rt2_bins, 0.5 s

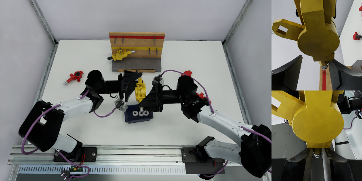R 142 -2 265, -2 100 -8, -17 -8 -98, 17. L 271 2 258, 1 -100 5, -4 -5 -100, 54. Camera -174 16 938, 50 0 -87, 1 -100 0

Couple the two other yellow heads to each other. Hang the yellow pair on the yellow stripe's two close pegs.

0 146 126 119 120 132 104 255 127 162 126 128 128 128 103
